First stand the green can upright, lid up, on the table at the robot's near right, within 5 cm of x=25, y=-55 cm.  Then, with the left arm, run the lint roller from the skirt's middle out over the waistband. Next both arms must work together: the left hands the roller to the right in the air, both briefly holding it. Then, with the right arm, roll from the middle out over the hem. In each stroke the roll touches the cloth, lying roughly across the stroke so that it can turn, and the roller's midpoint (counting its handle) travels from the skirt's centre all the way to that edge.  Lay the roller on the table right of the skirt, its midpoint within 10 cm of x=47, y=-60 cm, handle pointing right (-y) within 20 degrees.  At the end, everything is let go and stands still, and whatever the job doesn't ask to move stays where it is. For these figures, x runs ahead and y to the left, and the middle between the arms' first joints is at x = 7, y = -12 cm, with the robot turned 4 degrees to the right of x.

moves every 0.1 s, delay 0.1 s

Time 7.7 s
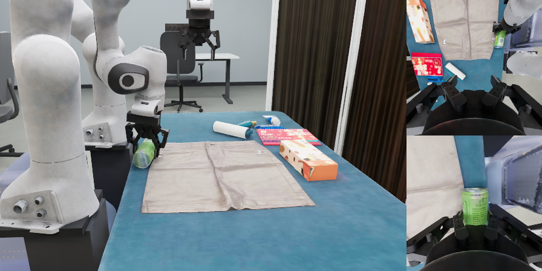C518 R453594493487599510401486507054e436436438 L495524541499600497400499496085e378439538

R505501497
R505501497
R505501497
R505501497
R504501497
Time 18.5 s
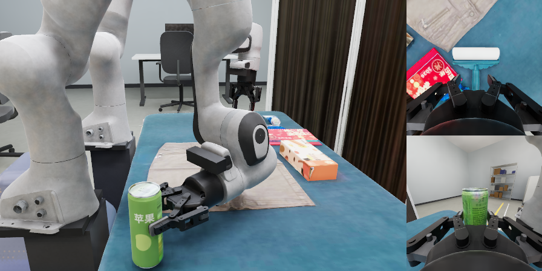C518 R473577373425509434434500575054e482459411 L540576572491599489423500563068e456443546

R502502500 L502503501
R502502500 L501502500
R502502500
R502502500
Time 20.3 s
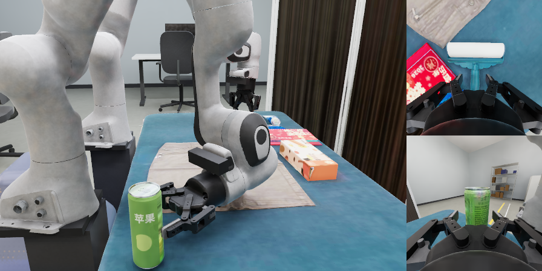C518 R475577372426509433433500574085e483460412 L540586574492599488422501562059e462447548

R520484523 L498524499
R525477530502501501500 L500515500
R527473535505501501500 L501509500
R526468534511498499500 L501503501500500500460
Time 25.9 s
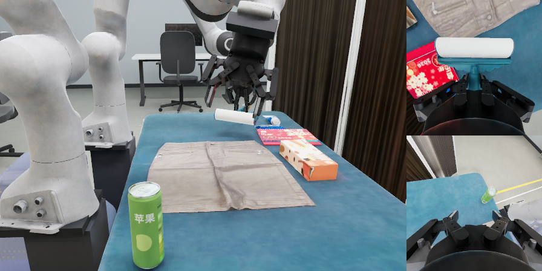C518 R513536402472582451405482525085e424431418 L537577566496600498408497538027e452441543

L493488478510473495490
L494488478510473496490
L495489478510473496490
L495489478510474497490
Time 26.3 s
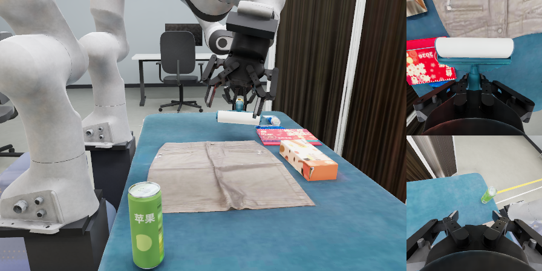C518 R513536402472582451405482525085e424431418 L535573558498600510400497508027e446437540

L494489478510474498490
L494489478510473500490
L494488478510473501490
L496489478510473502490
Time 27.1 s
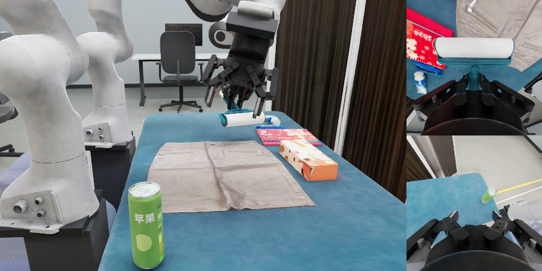C518 R513536402472582451405482525085e424431418 L528567544485596526411498455027e442436535

L504494475510474506490
L505497473509473507490
L505500470507473507490
L505501469506473508490
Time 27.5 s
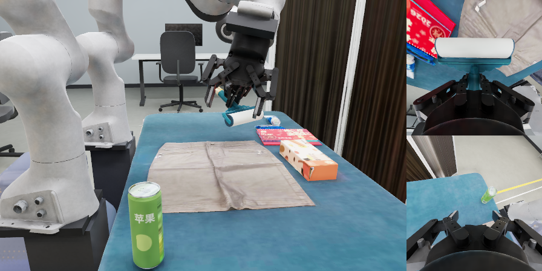C518 R513536402472582451405482525085e424431418 L526563540475592530423500436027e444437533

L504502469505473509490
L504502468504473510490
L504502467504473510490
L505503467503473511490
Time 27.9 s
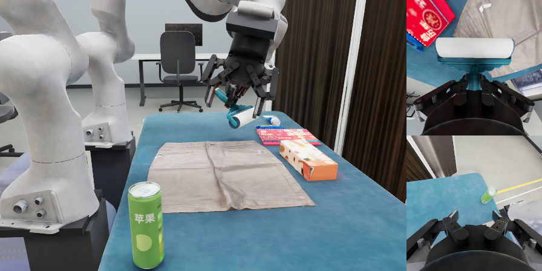C518 R513536402472582451405482525085e424431418 L524561532459587527446501416027e449440529

L505503466503473511490
L505504465502473511490
L505505465501473511490
L504505466500472511490
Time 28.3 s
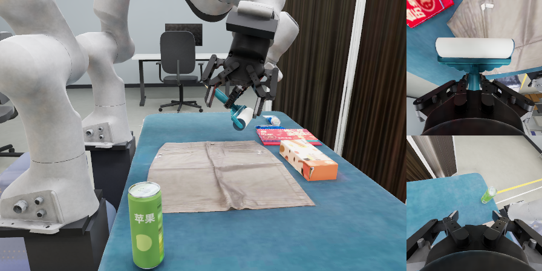C518 R513536402472582451405482525085e424431418 L522560525446582519468501405027e455443526

L504505467499472512490
L505505468498472512490
L505505468498472512490
L505505468497472511490
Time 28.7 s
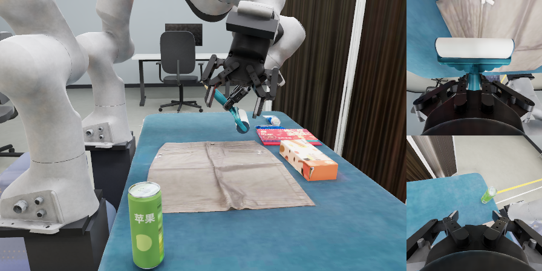C518 R513536402472582451405482525085e424431418 L519559516434575502498501400027e460447525

L505505467496472511490
L505505467495472511490
L504504468494472511490
L504504468493473511490
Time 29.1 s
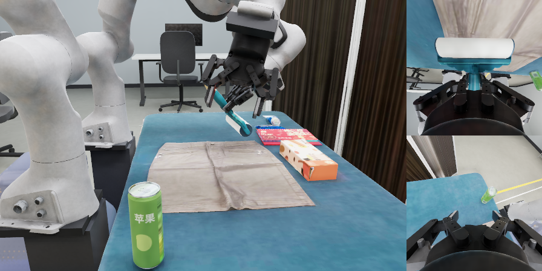C518 R513536402472582451405482525085e424431418 L517559508429568482525501403027e463449526

L504505468493472511490
L502505468492472510490
L500506469492472510490
L499506469491471509490
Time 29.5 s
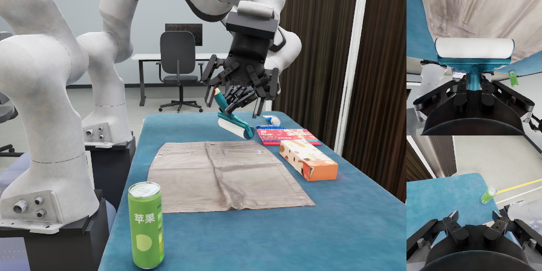C518 R513536402472582451405482525085e424431418 L517559500430560461549501413027e465450527

L499506469491471508490
L500506470491470506490
L500504470491470505490
L499502471490470505490
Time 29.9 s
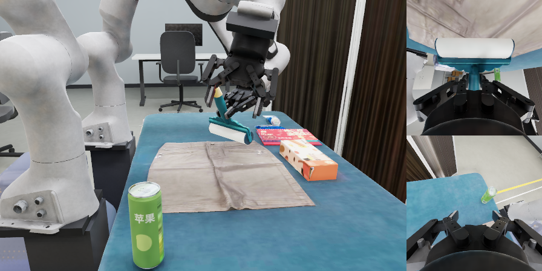C518 R513536402472582451405482525085e424431418 L515560492437550440570501428027e465449529

L499501471490469505490
L499501472490469504490
L499501472491469503490
L499501473490469502490
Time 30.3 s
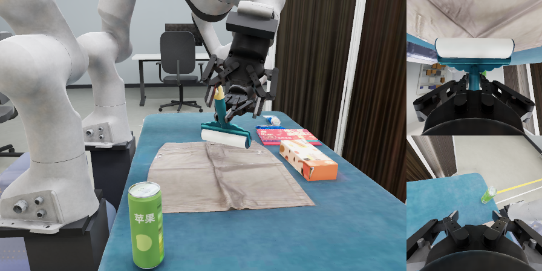C518 R513536402472582451405482525085e424431418 L513561484454539421586501450027e462447530

L499501473490469501490
L500501474490470500490
L500502476490470499490
L500504478490471498490
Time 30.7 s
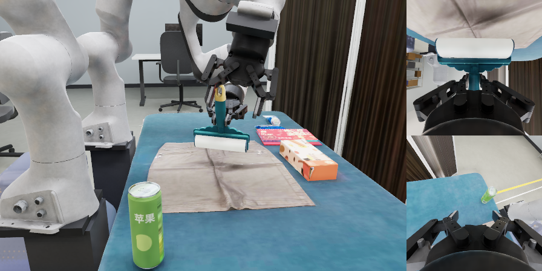C518 R513536402472582451405482525085e424431418 L512561475476529407597502476027e458444531

L500506480491472498490
L501514486494477498490
L503520491496482497490
L506526497499488497490
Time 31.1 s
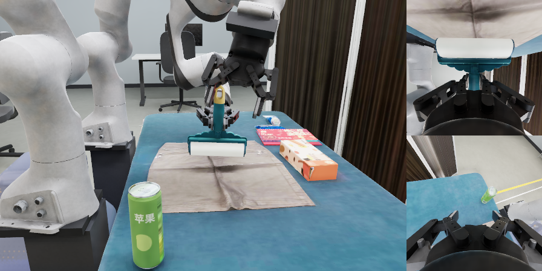C518 R513536402472582451405482525085e424431418 L510563469498520402600503499027e456443530

L509529500500492496490
L511527502501494496490
L512526502501496496490
L513523501500496497490
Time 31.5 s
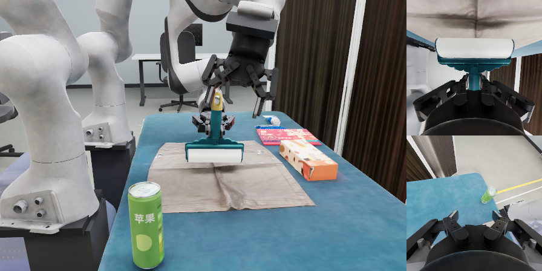C518 R513536402472582451405482525085e424431418 L508567468504519402600503504027e458444529

L514519500500496497490
L515518500500496496490
L515518499500497496490
L515516499499497496490
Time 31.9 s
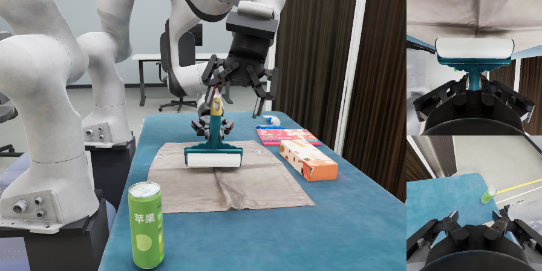C518 R513536402472582451405482525085e424431418 L508571468504520402600503505027e461446528

L515517499499497496490
L515518500499497496490
L514516500499497497490
L514515500499496497490
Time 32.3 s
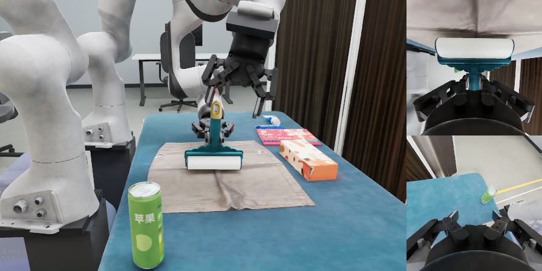C518 R513536402472582451405482525085e424431418 L508573469504520402600503504027e462448528

L514513499499496497490
L514511499499496496490
L514511499499497496490
L514511500499497496490
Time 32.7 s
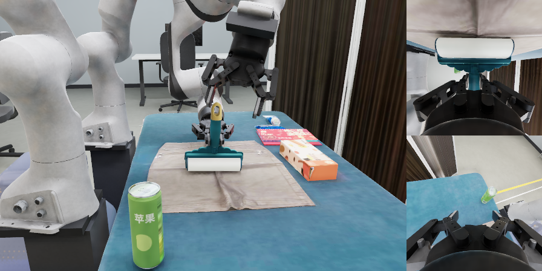C518 R513536402472582451405482525085e424431418 L508574468504520402600503505027e463448528

L514511500499497497490
L514511500499497497490
L513511500499497497490
L513511500499497497490
L513511500499497497490
L513511500499497497490
L513511500499497497490
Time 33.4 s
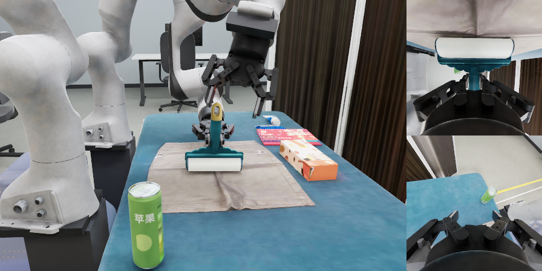C518 R513536402472582451405482525085e424431418 L508574468504520402600502504027e463448528

L512510501499497498490
L509509501500497499490
L506510502
L505510503
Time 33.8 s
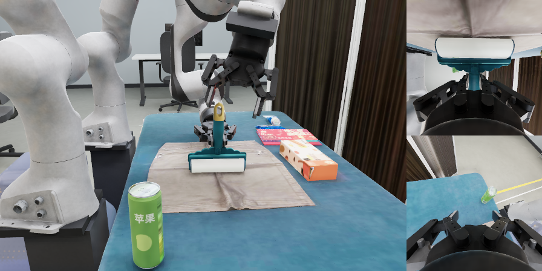C518 R513536402472582451405482525085e424431418 L510575468506517402600501506027e465450528

L504510503
L504510503
L504510503
L503510506
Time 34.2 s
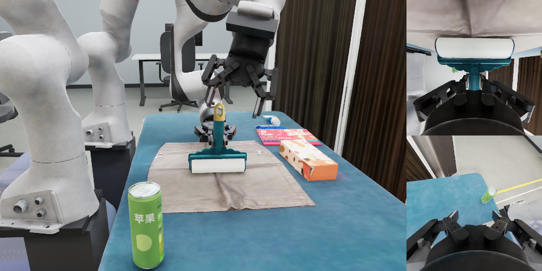C518 R513536402472582451405482525085e424431418 L510575467506517402600501506027e466450528

L503511508
L502512516
L500513523
L499513534
L496514544503500499490
